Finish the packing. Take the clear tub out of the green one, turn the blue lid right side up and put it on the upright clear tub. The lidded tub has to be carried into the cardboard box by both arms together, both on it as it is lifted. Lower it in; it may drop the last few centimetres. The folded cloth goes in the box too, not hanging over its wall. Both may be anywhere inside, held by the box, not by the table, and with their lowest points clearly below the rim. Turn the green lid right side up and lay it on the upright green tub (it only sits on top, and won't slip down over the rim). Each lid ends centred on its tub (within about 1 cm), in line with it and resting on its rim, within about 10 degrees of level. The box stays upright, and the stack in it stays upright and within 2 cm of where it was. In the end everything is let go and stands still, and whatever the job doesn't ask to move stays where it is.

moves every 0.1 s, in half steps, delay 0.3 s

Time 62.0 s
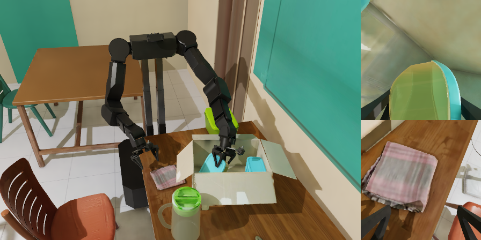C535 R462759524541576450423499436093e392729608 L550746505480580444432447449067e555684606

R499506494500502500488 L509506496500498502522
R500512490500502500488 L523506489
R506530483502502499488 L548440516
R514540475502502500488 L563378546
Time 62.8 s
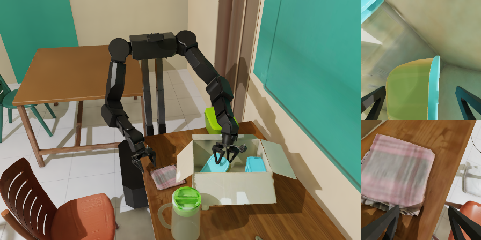C535 R460768520539577449422499438063e393728606 L558738513481584449434451443099e563683611

R526516486 L557350545461480507500e568520591
R521510489 L584382560445464513500
R519506497 L584428587449462516500
R516506500 L577436587451460515500
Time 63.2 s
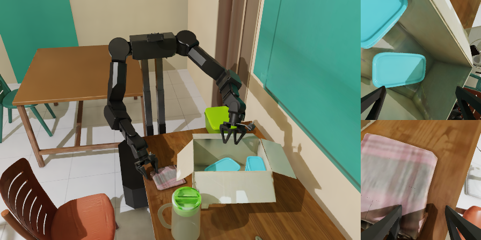C535 R464773516540576449422500438060e398727602 L564710518483576437439442447099e576683625

R516504502 L564412567452466511500
R516504502 L557408559454472509500
R516502502 L540434539472484503500
R516502502 L519464521488494499500
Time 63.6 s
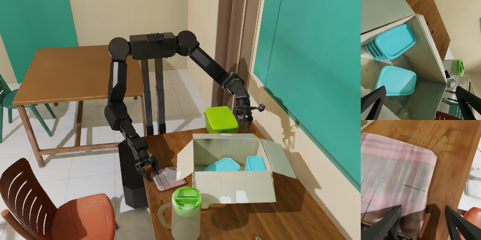C535 R465773515540576449422500438060e399726601 L579703533498552415461421453099e582696643

R514502501 L509472506495500497500
R510502502 L509472506
R505500503 L511472507
L511472507
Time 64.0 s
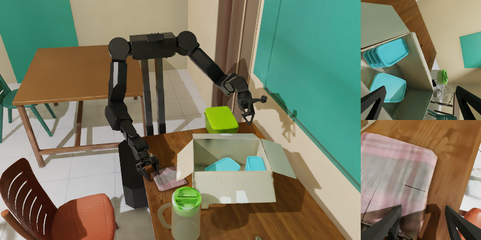C535 R466773515540576449422500438060e400726601 L583697536503543410467415459099e581701650

L511478505
L509486504
L506490501
L504490501
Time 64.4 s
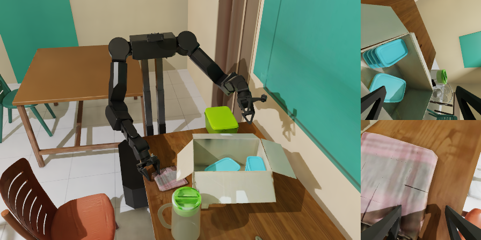C535 R467773515540576449422500437060e400726601 L583696537503542409466415459099e581701650

L502492500
L502494500
L500494498
hold
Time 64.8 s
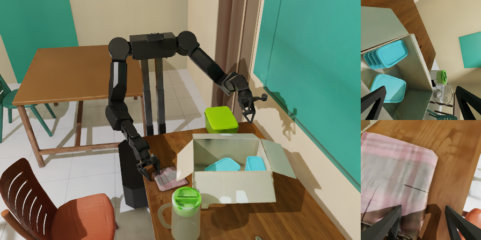C535 R467773515540576449422500437060e400726601 L584695537503542409466415460099e582701650

hold
hold
hold
hold
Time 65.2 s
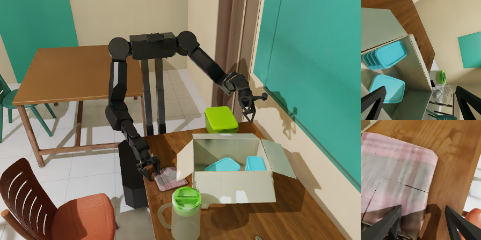C535 R467773515540576449422500437060e400726601 L584694537503541409465415460099e582700650

R500500500500500500460
R500500498500500500460
R497500497500502500460
R491502496500502502474
R492502498500500500490
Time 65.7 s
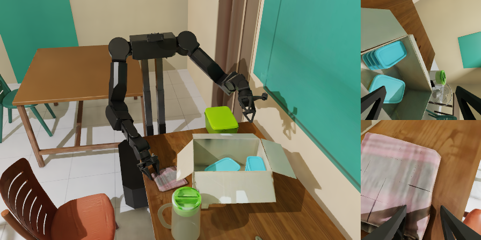C535 R468773515541576450422500437026e401726601 L584694537503541409465415460099e582700650

R492500498500502500491
R494502499500502500491
R494496501
R488492499
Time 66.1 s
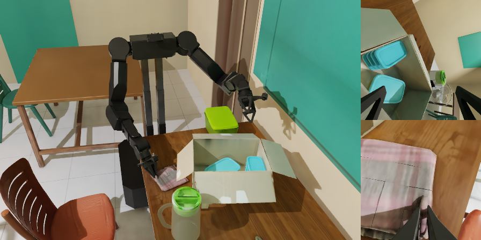C535 R468773515541576449422500437009e400726601 L584694537503541409465415460099e582700650

R480478499
R466466498502500500491
R460438496503498503491
R459416492504496507491
R474384489508488510491
R483364486511484513491
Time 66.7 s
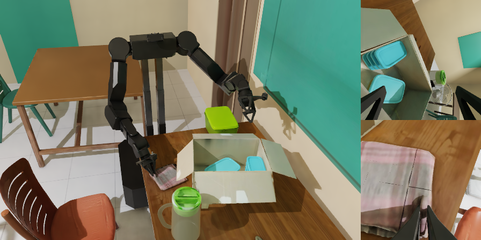C535 R463767517538581455424500436009e397724599 L584694537503541409465415460099e582700650

R495334472509482515491
R500330473509480515491
R511342482509480513491
R518352486506480510491
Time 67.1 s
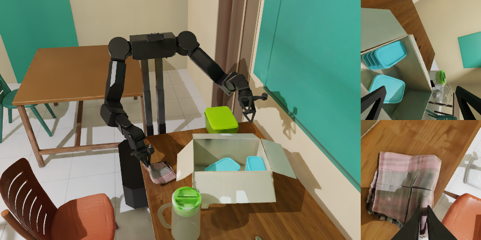C535 R460750519532590471431501428009e395718593 L584694537503541409465415460099e582700650

R539358493501480504491e457338405
R526366488492482515491e465328415
R537368493490482506491
R555376501492480500491
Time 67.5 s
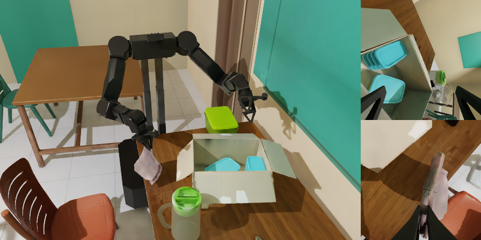C535 R465722518531594485442506419009e395699579 L584694537503541409465415460099e582700650

R568380507495482495491e529394464
R575380504493482494491
R587400505490484489491
R597424509492484482491
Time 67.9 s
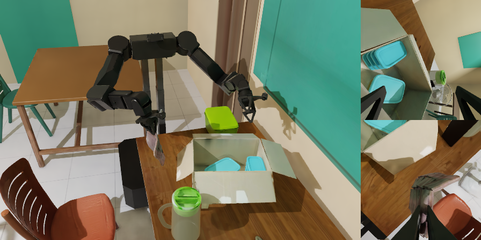C535 R475695518533593484453502412009e396673567 L584694537503541409465415460099e582700650

R614452516492482475491e556456489
R622468514491484469491e556464491
R621480511486486474491
R633494518490486467491
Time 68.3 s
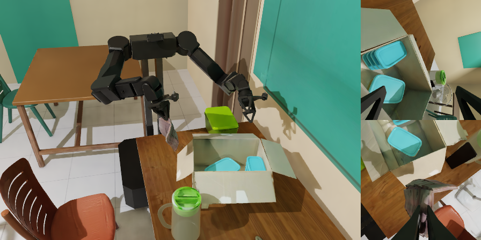C535 R493683520547587484462503407009e404664564 L584694537503541409465415460099e582700650

R629512519489486469491
R617532519493486471491
R584560508497492479491
R563580503499496485491
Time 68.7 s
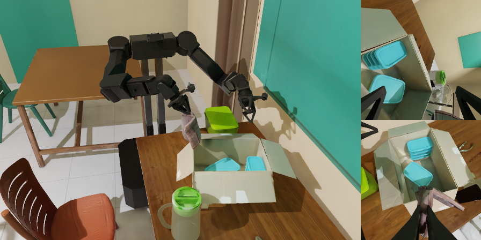C535 R521679523569570481475498403009e417663564 L584694537503541409465415460099e582700650

R529606501502498492491
R508622502
R485626501
R478618499e488564516
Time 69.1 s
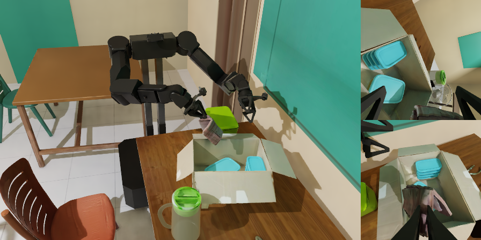C535 R532690524577561482478498402009e424670566 L584694537503541409465415460099e582700650

R476600496e490554516
R478588488
R494568484
R506562483
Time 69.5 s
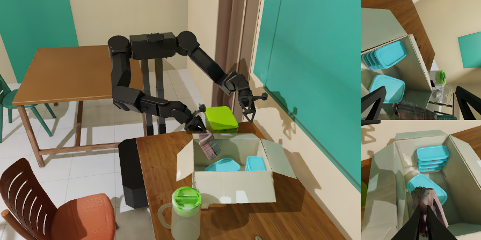C535 R531712526577562483480499402009e425680568 L584694537503541409465415460099e582700650

R530554489
R554544499
R552538498
R536524488
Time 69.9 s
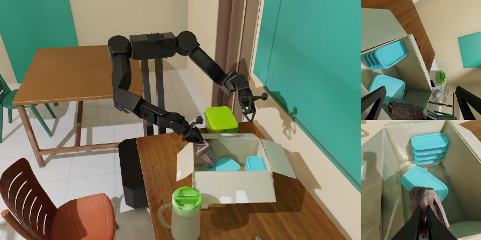C535 R531724522577561482477500403009e428683570 L584694537503541409465415460099e582700650

R517510480
R508508483
R506504491
R505498497
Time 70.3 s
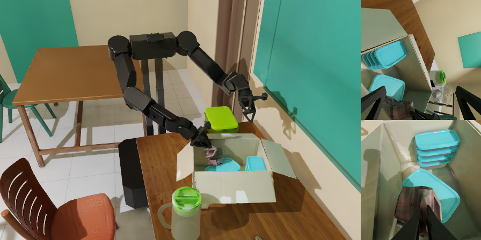C535 R539730523577561483478501402009e439682572 L584694537503541409465415460099e582700650

R505494497
R505492497
R505492497
R506492499
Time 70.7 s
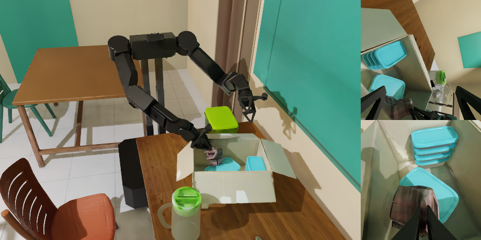C535 R539731522577562483477501403009e442680573 L584694537503541409465415460099e582700650

R506492499
R504496501
hold
hold
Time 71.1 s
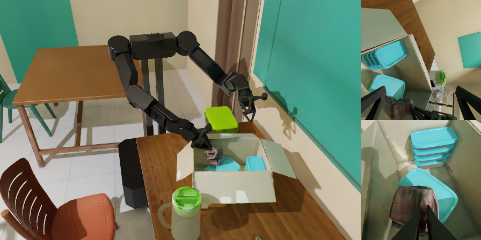C535 R539731522576562483478500403009e442680573 L584694537503541409465415460099e582700650

R500500500498500500536
R500500500498500500536
R500500502500500500529
R500500500500500500509
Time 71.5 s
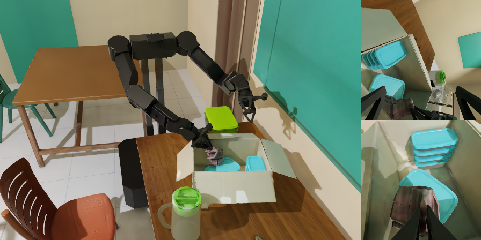C535 R540730522576562482478500402015e443680573 L584694537503541409465415460099e582700650

hold
hold
hold
R489492503
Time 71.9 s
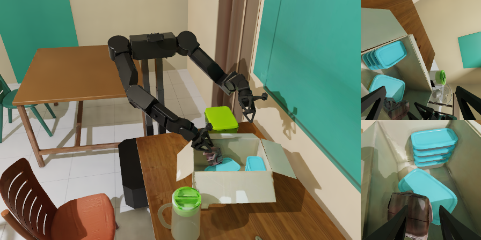C535 R540730522576562482478499403043e443680573 L584694537503541409465415460099e582700650

R480484505
R454460509
R430454509
R424430516501500494500
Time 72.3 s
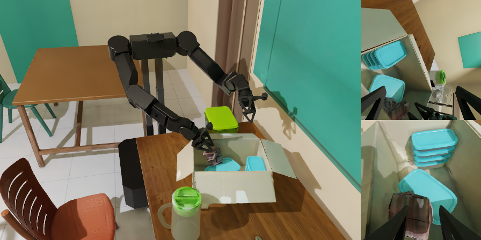C535 R540728523576563482479497402043e438681572 L584694537503541409465415460099e582700650

R433410521500498492500
R450392527500494490500
R451392523499496494500
R458418510
